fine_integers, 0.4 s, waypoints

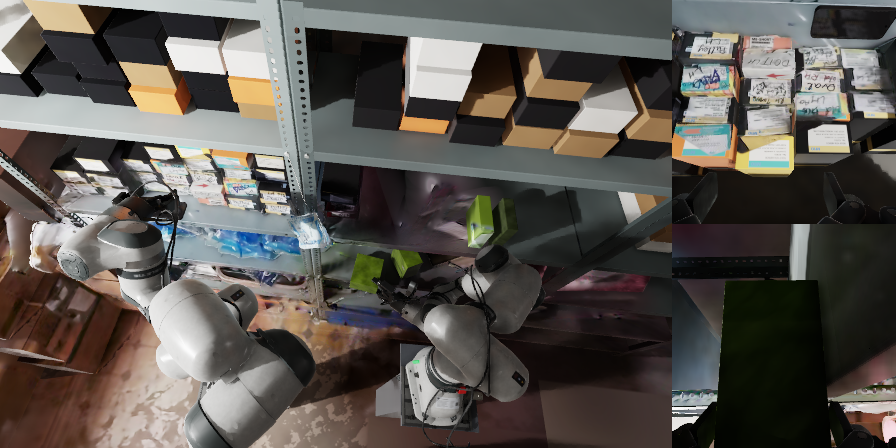R 373 -129 38, 56 83 -7, -4 -6 -100, 89. L 348 522 685, 85 0 -52, 0 100 0, 89. Camera -181 19 1520, 49 2 -87, 7 -100 2
37269,-12905,3760,-15851,4846,-4545,8920,34807,52217,68488,-1,21213,27,8920

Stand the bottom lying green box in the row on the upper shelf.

37148,-12867,3812,-15832,4887,-4580,4923,34807,52217,68486,-1,21213,27,8920
